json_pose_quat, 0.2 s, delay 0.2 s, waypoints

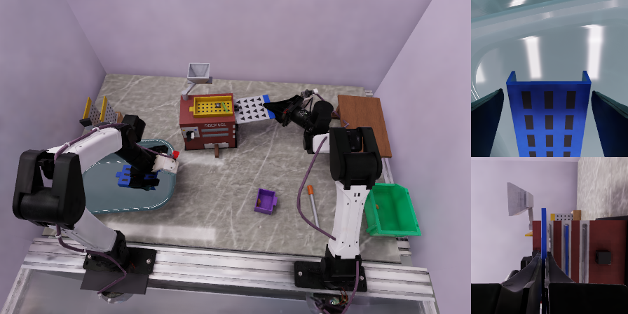R 514 -108 135, 60 80 1, 0 1 -100, 4. L 266 267 32, -1 -35 -94, -100 3 0, 85. Camera -104 -37 849, 49 3 -87, 7 -100 1
{"right": {"position": [0.514, -0.108, 0.135], "rotation": [0.673, -0.668, 0.224, -0.225], "gripper": 0.004}, "left": {"position": [0.266, 0.267, 0.032], "rotation": [0.128, 0.685, -0.706, 0.125], "gripper": 0.085}}

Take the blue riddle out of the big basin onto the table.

{"right": {"position": [0.516, -0.104, 0.135], "rotation": [0.671, -0.669, 0.229, -0.224], "gripper": 0.000}, "left": {"position": [0.262, 0.266, 0.028], "rotation": [0.130, 0.685, -0.706, 0.123], "gripper": 0.086}}
